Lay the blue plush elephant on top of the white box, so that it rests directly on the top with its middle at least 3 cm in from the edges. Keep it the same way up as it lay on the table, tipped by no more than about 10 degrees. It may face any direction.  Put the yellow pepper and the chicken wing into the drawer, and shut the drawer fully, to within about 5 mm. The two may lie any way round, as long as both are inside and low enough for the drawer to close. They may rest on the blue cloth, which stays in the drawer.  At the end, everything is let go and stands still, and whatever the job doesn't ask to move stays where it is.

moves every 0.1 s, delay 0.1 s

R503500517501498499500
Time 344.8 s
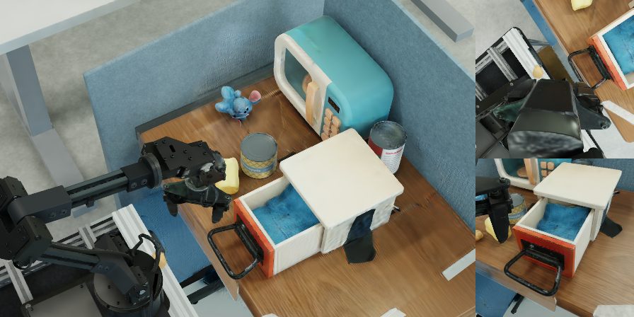C553 R485758417485599508401485505051

R506501535502495499500
R509504555504482495500
R511505567506472492500
R510507571506467490500
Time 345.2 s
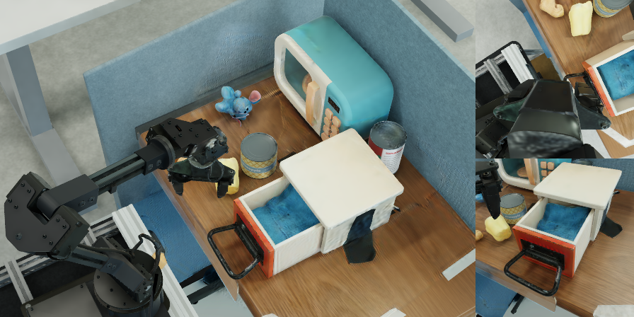C553 R487759432489599511401490491051

R511509572505465489500
R511512572504465488500
R512514571504466487500
R512517571503466486500
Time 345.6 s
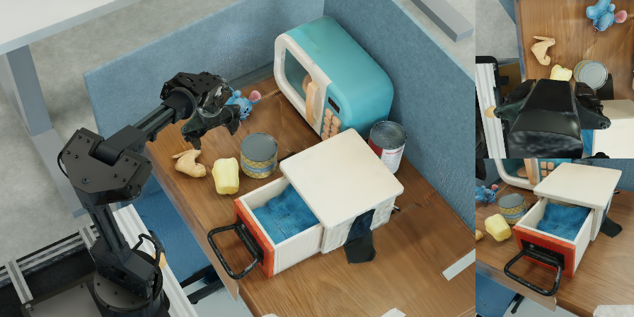C553 R491761461499599517417509446051

R512520571502466486500
R510526564500472488500
R510530557500478490500
R508531539499486494500
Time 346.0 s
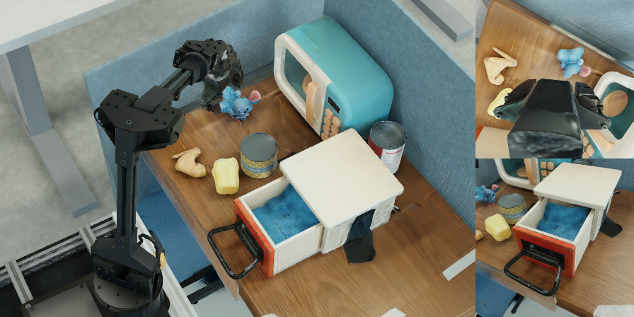C553 R496768488509597523450524417051

R505530525499494497500
R503519512499497499500
R501508505
R501501503
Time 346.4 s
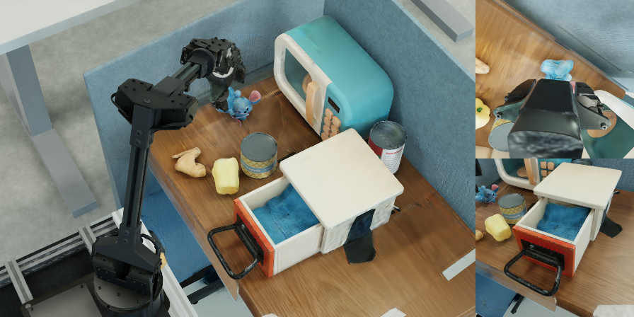C553 R497776496511597522458525413051

R501501503
R500501503
R501502502
R500502501
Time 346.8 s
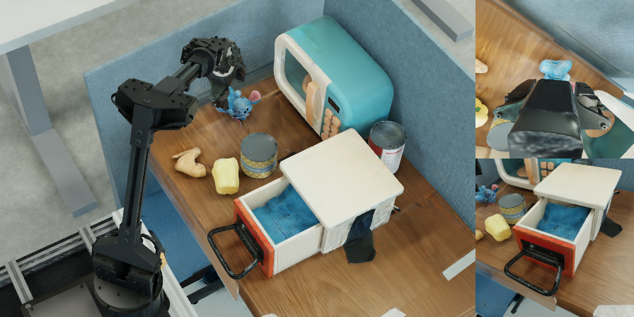C553 R497776496512597523459526413051

R500502501
hold
hold
hold
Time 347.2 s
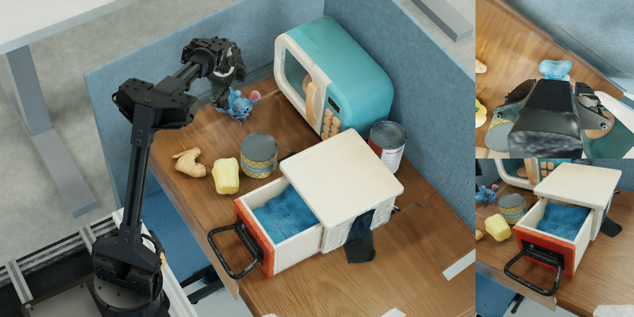C553 R498776497512597523459526412051

hold
R503509501
R506518503501502500500
R506524504
R504524504
R503519504
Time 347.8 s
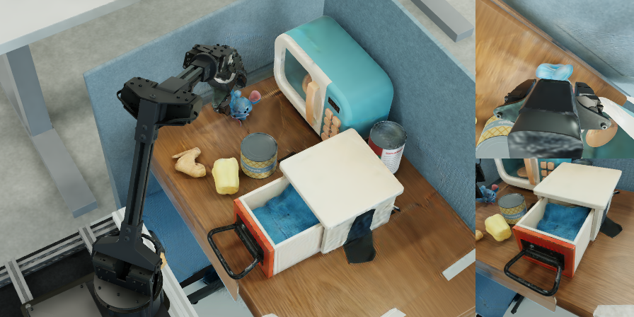C553 R498783499512596524460527412051

R502514503
R501507502
R502502500
R501500500500501501460
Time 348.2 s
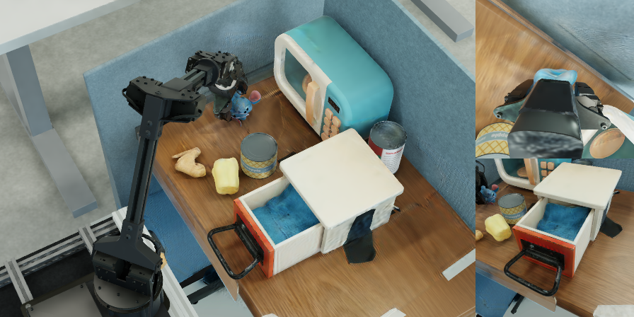C553 R498788500512597523460526412051

R501499500500501501460
R501500499500501501463
R501500500500501501479
R501500499500500501483
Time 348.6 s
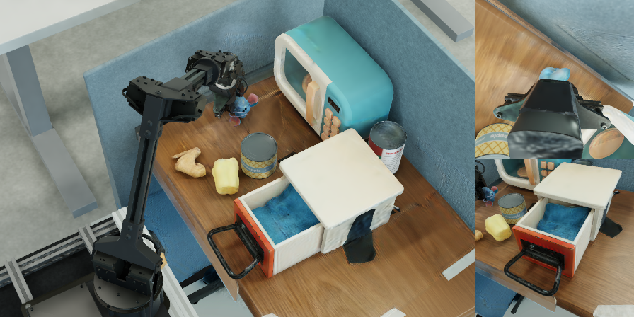C553 R498788500512596524460526412018

R501500499500500500483
R502500499500501500483
hold
hold
hold
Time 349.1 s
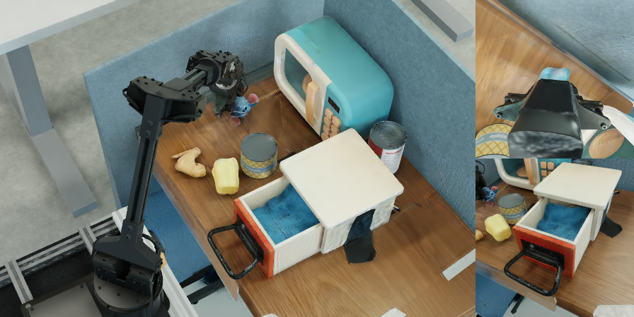C553 R499788500511596524460526412018

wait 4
R501481498
R503462497501502499490
R514451483501508500490
R523447470500512500490
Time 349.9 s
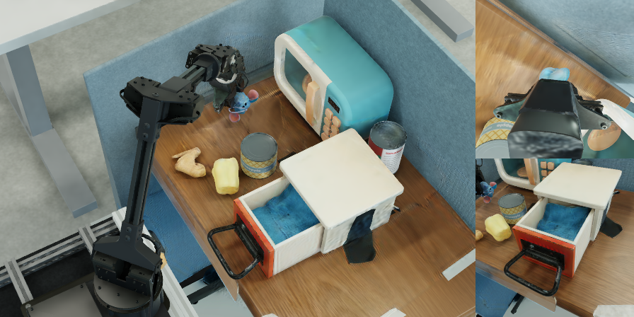C553 R499780499511597523458525413018

R535455455499518500490
R539464447499521499490
R541473442499522499490
R542477440499522499490
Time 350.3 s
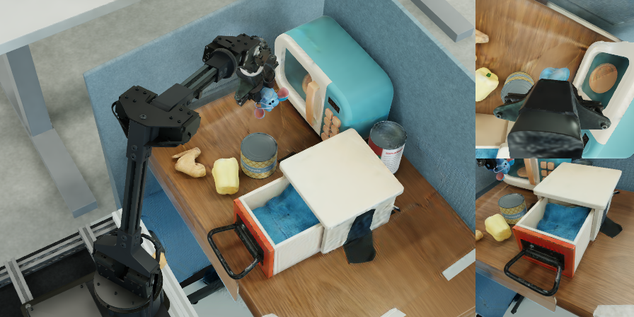C553 R513763483517596520438526426017

R542482439499522500490
R542486439500523499490
R539492443501519499490
R536497448501514499490
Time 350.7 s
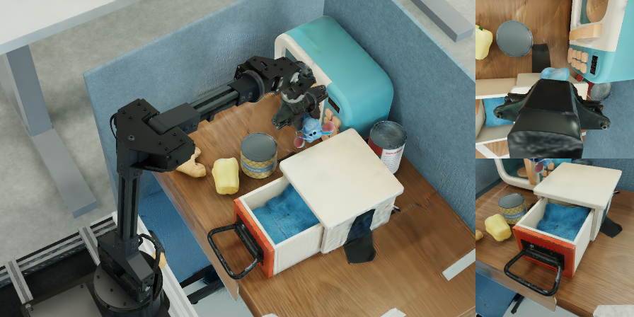C553 R531757460523596515419527448017

R525506463500508500490
R516513475500504502490
R506517489
R501518497
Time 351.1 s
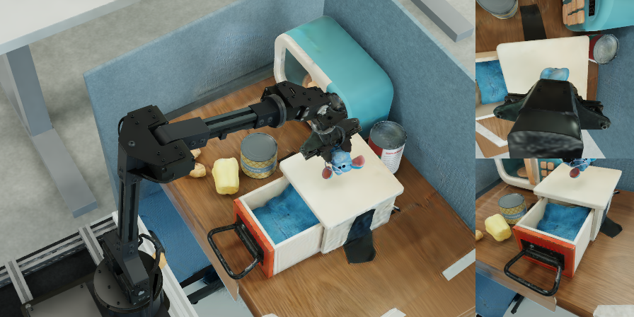C553 R541758446525596512414527457017

R498512500
R497505500
R498503500500500500535
R498503501500500500535
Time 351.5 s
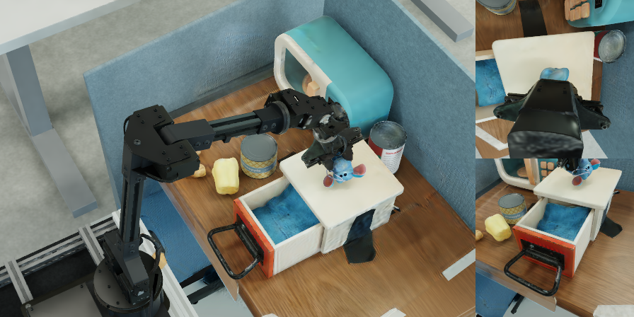C553 R541761445524596511413526457021

R498502501500500500526
R499501501500500501508
R499501501
hold
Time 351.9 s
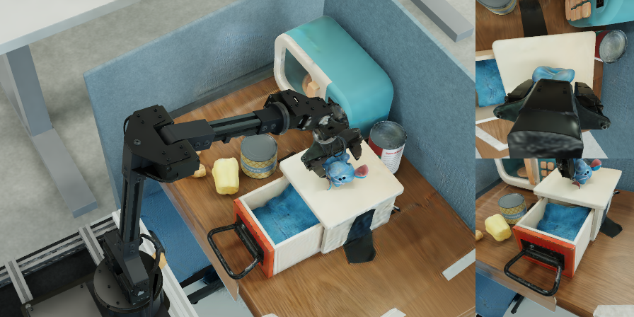C553 R541762445524596511413526457050

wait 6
R496482500500500499500
R493465500501500498500
R487467500501500498493
R485475501500499498493
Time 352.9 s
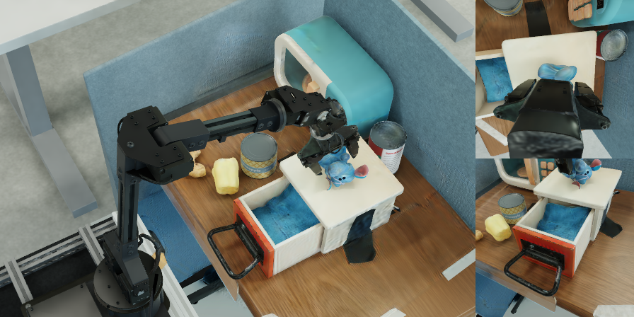C553 R539757444523597511413525458049

R470492508498496501495
R460502514497493501500
R445510519494487503500
R438514521493483504500
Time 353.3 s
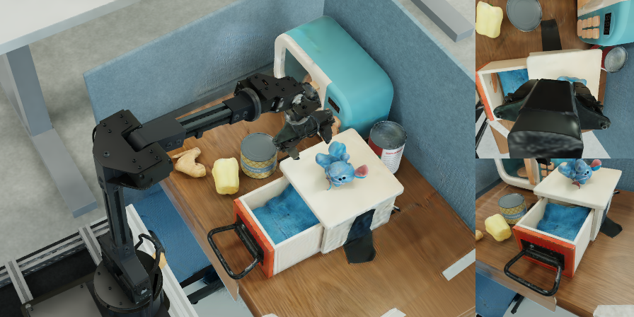C553 R527754448520597511415523453044

R435517523494482505500
R436519523494482506500
R438524522494481506500
R439529521494481506500
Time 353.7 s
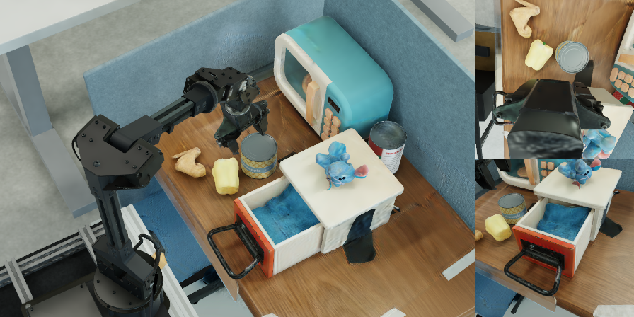C553 R502762457510599506427511433044

R451536516494484506500
R463540512496486506500
R480537505497491503500
R491532501498495502500
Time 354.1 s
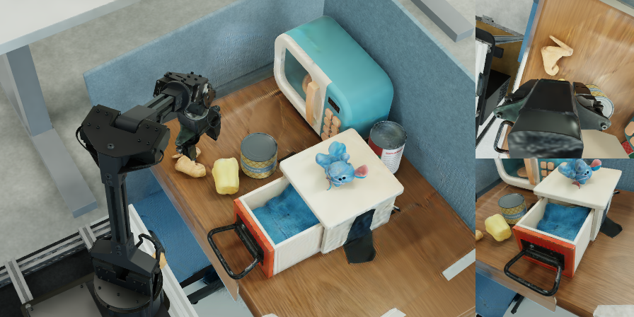C553 R485775463501600501441501419044

R497518499
R498507498
hold
hold
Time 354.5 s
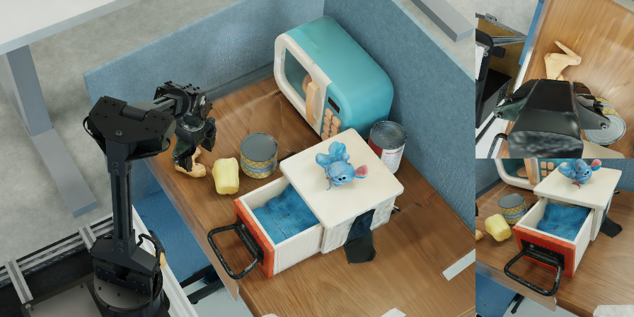C553 R483782463500600499443499418044

hold
R499510500
R499520500
R498523498
R498520498
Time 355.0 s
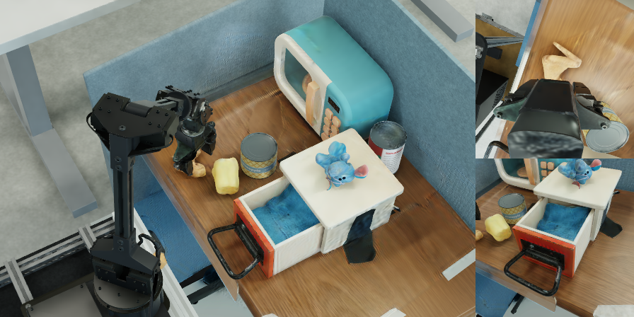C553 R483786463500600501443501418044

R501515499
R503513498499500500500
R502508498
R500503498
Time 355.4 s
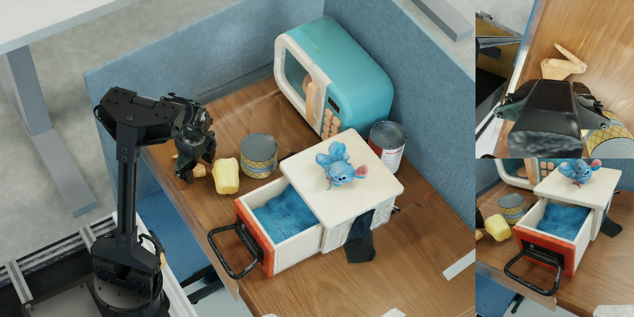C553 R483792463500600500444500417044

R500501499500500500460
R501501499500501500460
R501500500500501500471
R500500499499500500474
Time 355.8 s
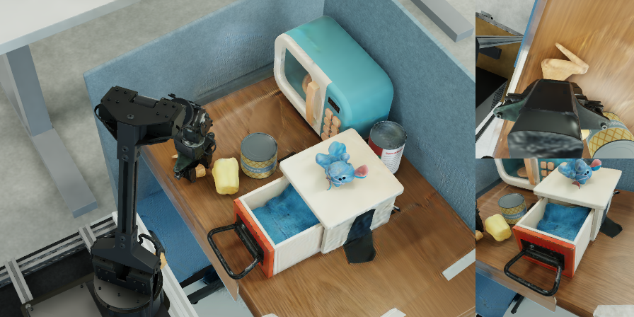C553 R483792463500600500444500417027

R500500500500500500474
R501500500500500500474
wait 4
R501481501501502500490
R502461503502504499490
R507448498504518501490
R511445491504531503490
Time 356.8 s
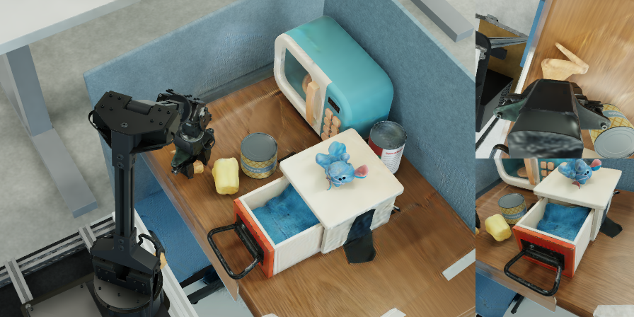C553 R482785461498600498439497421027

R517454478503538505490
R521463471502540505490
R524471466500541506490
R525474464500542507490
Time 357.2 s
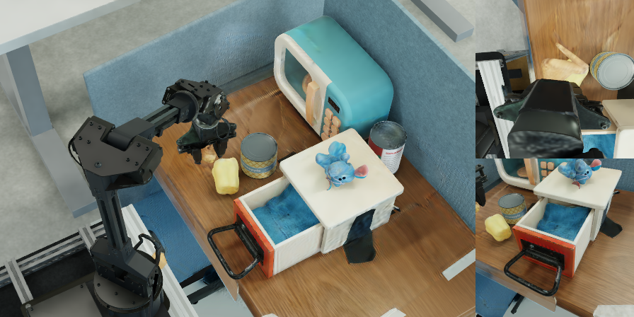C553 R489768452492600503408494462027

R526476464499542507490
R527477464499541506490
R529482464497541507490
R530486464496541508490
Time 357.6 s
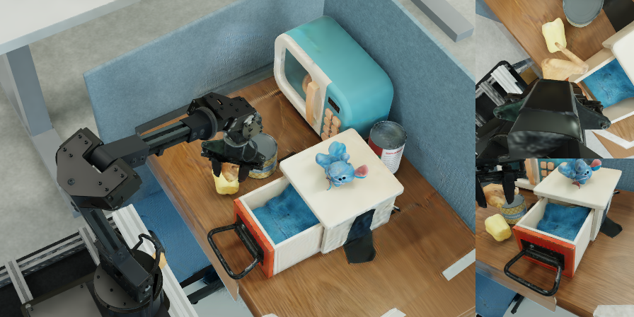C553 R499761437483598505404482520027

R527500473497534506490
R524512481497526504490
R515531495497517505490
R510543505498511504490
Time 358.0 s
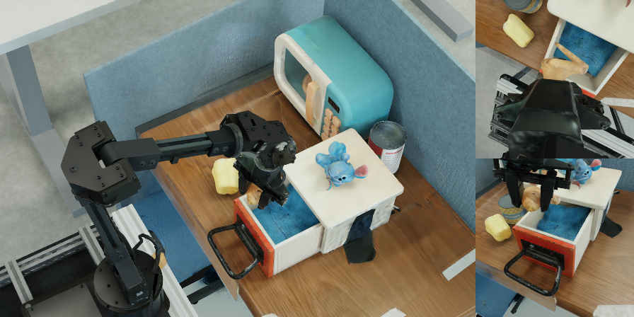C553 R507763427477597508422477559027

R505540509499505503490
R502534509
R501522508
R499516507
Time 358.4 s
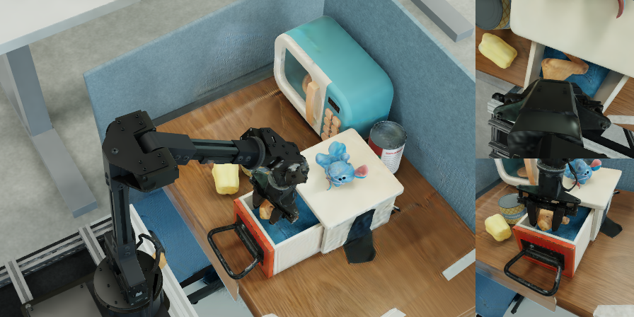C553 R511776430476597509428476565027

R499507506
R499503503
R499500502500501499514
R499500502500501499509
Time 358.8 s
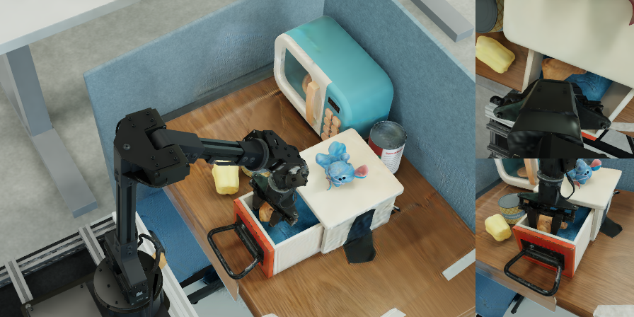C553 R511779431476597509428476565027

R499500502500500500507
R499499502
hold
hold
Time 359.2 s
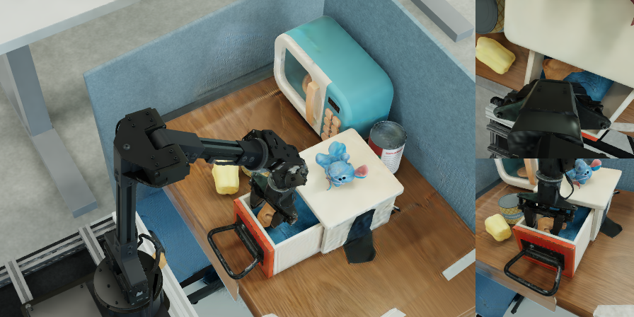C553 R511779431476597509428476565036

hold
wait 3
R505482498500500499500
R509464497500500498500
R507458501503494494516
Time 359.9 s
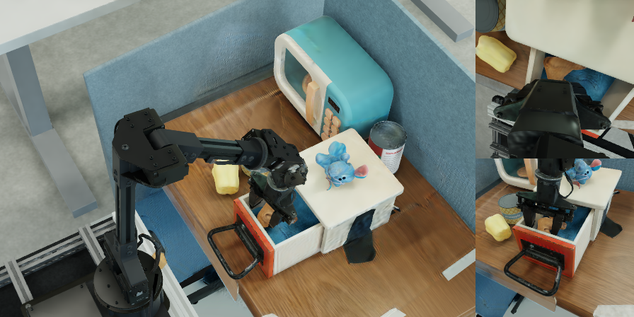C553 R511777431474596508429475565035

R505461505505487491516
R493479513505479489510
R484495521506475486500
R476508528506469483500
